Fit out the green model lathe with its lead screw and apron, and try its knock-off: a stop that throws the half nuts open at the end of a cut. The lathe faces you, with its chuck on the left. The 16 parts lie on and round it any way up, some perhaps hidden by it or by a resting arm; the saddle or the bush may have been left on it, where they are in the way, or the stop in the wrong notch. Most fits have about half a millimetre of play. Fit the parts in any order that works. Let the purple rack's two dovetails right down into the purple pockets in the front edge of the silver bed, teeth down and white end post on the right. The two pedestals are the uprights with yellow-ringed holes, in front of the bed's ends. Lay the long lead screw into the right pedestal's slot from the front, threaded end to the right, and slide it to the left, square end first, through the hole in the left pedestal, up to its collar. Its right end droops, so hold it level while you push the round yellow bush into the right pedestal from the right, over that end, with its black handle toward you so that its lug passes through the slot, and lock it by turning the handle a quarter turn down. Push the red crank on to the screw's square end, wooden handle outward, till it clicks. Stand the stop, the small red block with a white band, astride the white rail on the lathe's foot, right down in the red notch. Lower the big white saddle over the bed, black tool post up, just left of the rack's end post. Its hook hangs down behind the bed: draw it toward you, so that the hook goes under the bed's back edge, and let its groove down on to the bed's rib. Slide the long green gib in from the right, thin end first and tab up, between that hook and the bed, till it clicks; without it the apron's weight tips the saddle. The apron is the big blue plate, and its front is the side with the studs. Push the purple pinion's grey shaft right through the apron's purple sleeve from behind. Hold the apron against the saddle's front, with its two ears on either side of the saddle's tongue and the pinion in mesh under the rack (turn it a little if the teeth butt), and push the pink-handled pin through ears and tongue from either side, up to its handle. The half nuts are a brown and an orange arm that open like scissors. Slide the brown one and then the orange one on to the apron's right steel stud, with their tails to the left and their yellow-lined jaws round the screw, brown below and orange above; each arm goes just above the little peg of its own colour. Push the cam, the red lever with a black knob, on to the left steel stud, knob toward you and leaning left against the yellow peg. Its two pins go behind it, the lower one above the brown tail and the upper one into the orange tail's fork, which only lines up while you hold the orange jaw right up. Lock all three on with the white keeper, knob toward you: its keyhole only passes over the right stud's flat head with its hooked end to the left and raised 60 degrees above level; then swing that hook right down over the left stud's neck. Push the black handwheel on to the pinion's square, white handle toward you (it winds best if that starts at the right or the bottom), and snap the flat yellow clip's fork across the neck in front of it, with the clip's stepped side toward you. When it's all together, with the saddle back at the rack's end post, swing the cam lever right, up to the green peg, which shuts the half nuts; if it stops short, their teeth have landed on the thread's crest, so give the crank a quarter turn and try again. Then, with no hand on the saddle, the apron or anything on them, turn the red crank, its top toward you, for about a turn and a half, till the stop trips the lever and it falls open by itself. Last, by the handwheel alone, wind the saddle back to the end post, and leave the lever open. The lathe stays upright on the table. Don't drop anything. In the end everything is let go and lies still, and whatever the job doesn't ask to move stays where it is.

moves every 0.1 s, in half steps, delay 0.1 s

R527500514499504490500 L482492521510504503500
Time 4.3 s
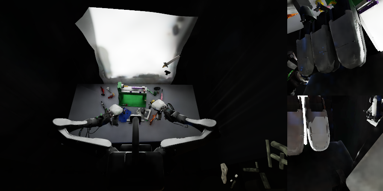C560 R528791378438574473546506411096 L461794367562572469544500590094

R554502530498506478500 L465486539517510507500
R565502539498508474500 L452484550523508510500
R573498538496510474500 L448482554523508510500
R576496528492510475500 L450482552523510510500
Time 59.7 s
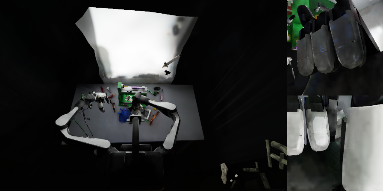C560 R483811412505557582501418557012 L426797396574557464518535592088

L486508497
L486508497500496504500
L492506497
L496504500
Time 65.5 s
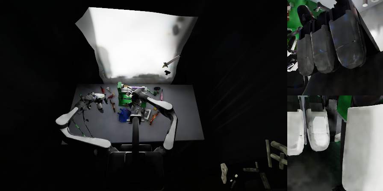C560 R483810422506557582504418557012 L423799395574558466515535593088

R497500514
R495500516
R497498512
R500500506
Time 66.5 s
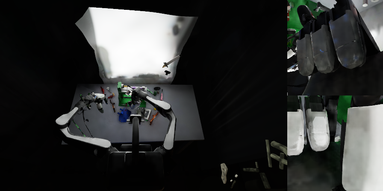C560 R482810425507557582504418557012 L423799395574558466515535593088

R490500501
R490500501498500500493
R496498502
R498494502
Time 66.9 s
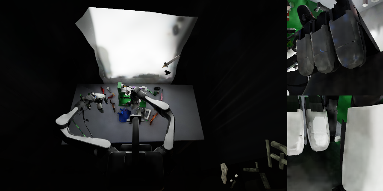C560 R481811425508558581502419558012 L423799395574558466515535593088

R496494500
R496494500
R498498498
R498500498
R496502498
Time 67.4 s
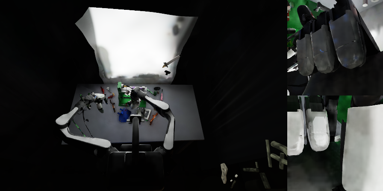C560 R481811425508558581502419558012 L423799395574558466515535593088

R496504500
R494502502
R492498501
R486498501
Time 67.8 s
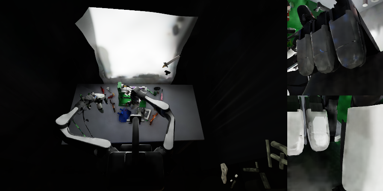C560 R481811425508558581502419558012 L423799395574558466515535593088

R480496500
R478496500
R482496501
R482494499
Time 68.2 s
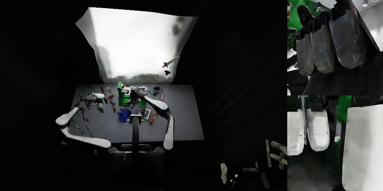C560 R481811426510558581501419559011 L423799395574558466515535593088

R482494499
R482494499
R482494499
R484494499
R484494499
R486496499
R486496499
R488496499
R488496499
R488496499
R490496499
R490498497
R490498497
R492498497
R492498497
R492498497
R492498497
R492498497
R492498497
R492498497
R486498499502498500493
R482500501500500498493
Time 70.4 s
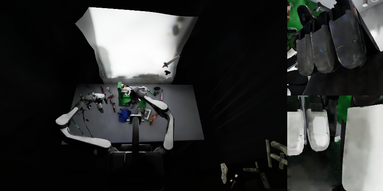C560 R481811426511558581501418558011 L423799395574558466515535593088

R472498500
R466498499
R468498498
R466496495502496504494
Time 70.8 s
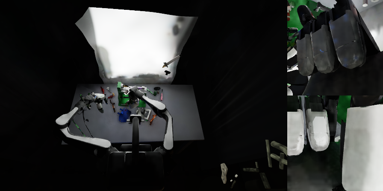C560 R480811427514558580500419558010 L423799395574558466515535593088

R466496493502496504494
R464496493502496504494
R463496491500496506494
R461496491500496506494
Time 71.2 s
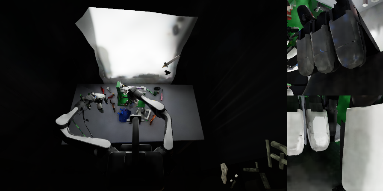C560 R478811427514557581500418558010 L423799395574558466515535593088

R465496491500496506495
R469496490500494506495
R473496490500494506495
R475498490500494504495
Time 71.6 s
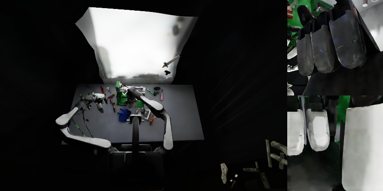C560 R476811428514557581501418557009 L423799395574558466515535593088

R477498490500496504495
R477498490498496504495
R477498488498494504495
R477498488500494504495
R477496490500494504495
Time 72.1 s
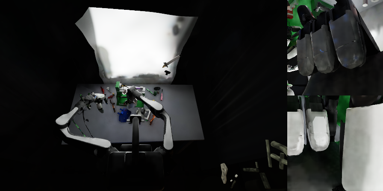C560 R476811428514557581501418557009 L423799395574558466515535593088

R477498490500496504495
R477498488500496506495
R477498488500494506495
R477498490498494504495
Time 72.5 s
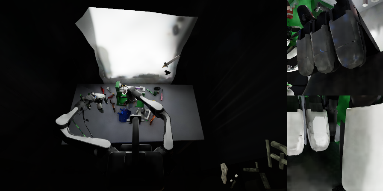C560 R476811427514557581501418557009 L423799395574558466515535593088

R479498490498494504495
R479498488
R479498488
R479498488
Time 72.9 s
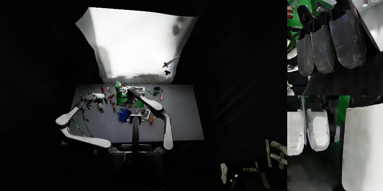C560 R476811428513557581501418557009 L423799395574558466515535593088

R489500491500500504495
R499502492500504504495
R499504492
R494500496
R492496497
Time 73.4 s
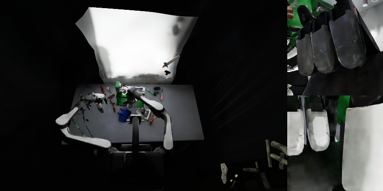C560 R476811427514557581503418557009 L423799395574558466515535593088

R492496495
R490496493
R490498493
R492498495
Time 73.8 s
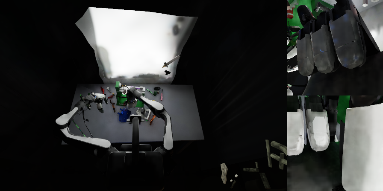C560 R476811427515557581503418557009 L423799395574558466515535593088

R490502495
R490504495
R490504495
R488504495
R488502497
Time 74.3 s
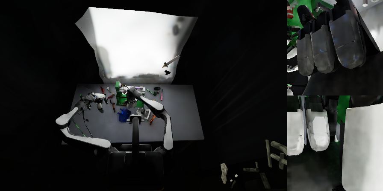C560 R476811427515557581503418557009 L423799395574558466515535593088

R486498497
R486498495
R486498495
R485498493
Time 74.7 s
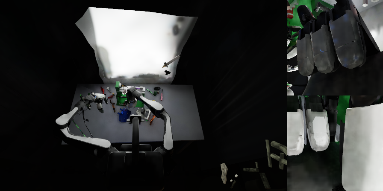C560 R476811428515557581503418557009 L423799395574558466515535593088

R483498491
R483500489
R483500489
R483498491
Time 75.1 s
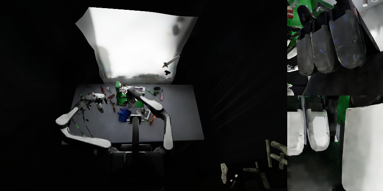C560 R476811427516557581503418557009 L423799395574558466515535593088

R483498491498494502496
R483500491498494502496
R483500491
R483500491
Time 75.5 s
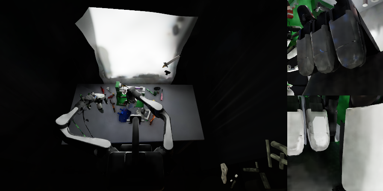C560 R476811428516557581503418557009 L423799395574558466515535593088

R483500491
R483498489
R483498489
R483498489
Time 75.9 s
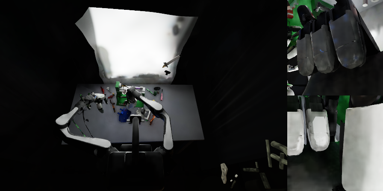C560 R476811428516557581503418557009 L423799395574558466515535593088

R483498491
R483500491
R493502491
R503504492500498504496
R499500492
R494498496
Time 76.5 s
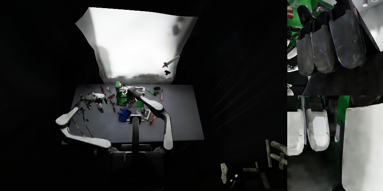C560 R476811427514557581503418557009 L423799395574558466515535593088

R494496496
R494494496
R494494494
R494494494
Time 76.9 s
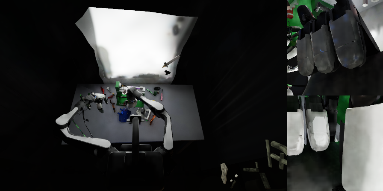C560 R476811427514557581503418557009 L423799395574558466515535593088

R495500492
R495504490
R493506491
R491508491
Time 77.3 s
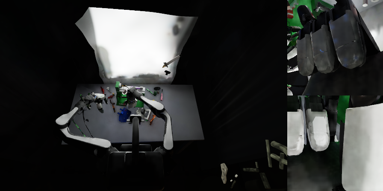C560 R476811427515556581504418556009 L423799395574558466515535593089

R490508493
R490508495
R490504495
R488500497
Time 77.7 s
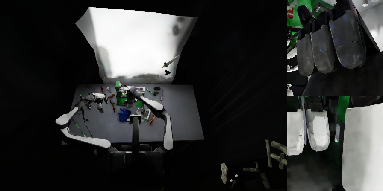C560 R476811428515556581504418557008 L423799395574558466515535593089

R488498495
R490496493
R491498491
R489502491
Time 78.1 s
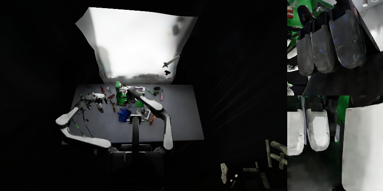C560 R476811428515557581504418557008 L423799395574558466515535593089

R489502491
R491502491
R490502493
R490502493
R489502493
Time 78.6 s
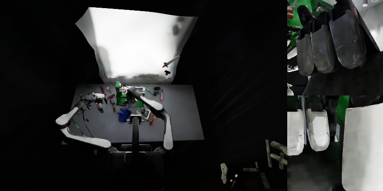C560 R476811428515557581504418557008 L423799395574558466515535593089

R490502493
R490502493
R489502491
R490502493
R490502493
R490502493
R490502493
R490502493
R500502496 L514492499495496486500
R510500497500498500496 L526486496490494469500
R510500497 L528486496489494463500
R508502497 L524488496487492465500
R508504499 L526488496487492465500
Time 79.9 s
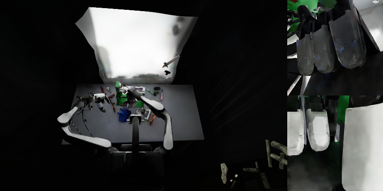C560 R475811427513556582504417556008 L430795395587536468518537591089

R508504499 L529488494489494463500
R508504499 L529488494489494463500
R508504499 L527490492487496465500
R508504499 L529490494487496463500
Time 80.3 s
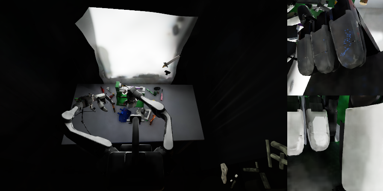C560 R475811427513556582504417556008 L436791394595510470524538589089

R506504498 L531488494487494463500
R506502500 L531490492487494463500
R506502500 L531490492489496463500
R506502500 L533490493489496463500
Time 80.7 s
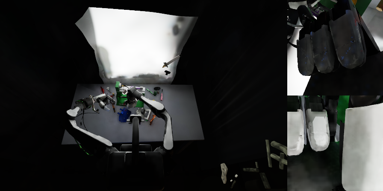C560 R475811427513556582504418556008 L441788394595482476529538588089

R506502500 L533490493489494463500
R504502500 L533490493487494463500
R504502500 L533490491487496461500
R504502500 L533490491491496465500
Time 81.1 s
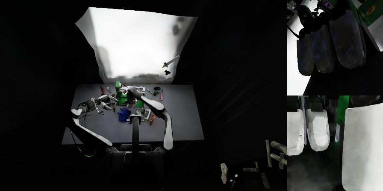C560 R475811427513557581504418557008 L447784393588455483535537586089

R504502500 L529494490492496471500
L525494492492498475500
L517496493493500483500
L515498493495500488500
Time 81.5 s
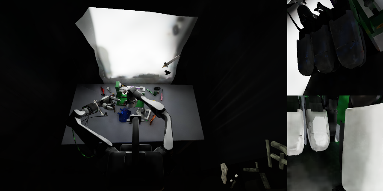C560 R475811427513557581504418557008 L452783392580441488539535585089

L514494497495498486500
L514492497495496484500
L516494495495498482500
L517496493495498484500
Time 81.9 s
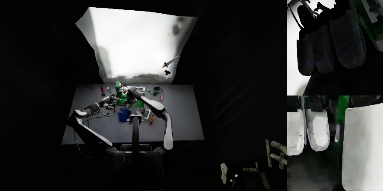C560 R475811427513557581504418557008 L453781393574433491540533585089

L510500495497500492500
L504500496
hold
hold
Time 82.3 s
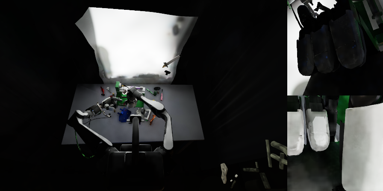C560 R475811427513557581504418557008 L455781392571430493541533585089

hold
R500498500
R496494502498500502496
R496496502
R498498502
R496496504
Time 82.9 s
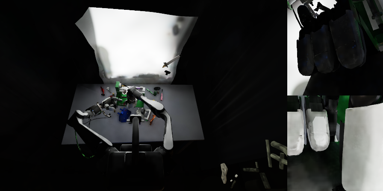C560 R475811427513558581504418558008 L455782392571430493541533585089

R494492504
R494492502
R492492501
R490496499
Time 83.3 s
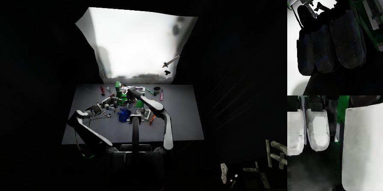C560 R475811427513558581504419558008 L455781392571430493541533585089

R490498497
R490498499
R490500501
R490500501
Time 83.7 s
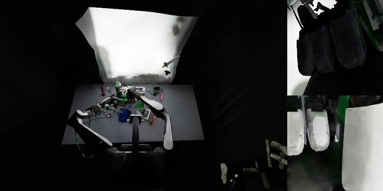C560 R475811427514558581503418558008 L455781392571430493541533585089

R490500499
R488496501
R486492501
R486492501
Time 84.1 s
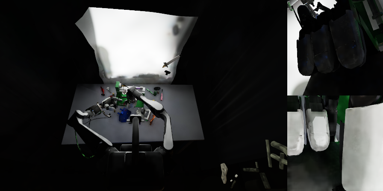C560 R475811427514558580503419558008 L455781392571430493541533585089

R486492501
R486492499
R486492499
R486492501
